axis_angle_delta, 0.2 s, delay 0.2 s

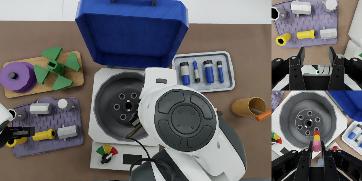R 478 -36 314, 11 5 -99, 67 -74 4, 21. L 400 359 272, -1 0 -100, 7 -100 -1, 51. Camera 444 9 851, 16 -2 -99, 0 -100 2

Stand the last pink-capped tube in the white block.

right position: 0.2 -8.0 3.3; rotation: -0.59 0.01 0.81 8.7; gripper: 0.0
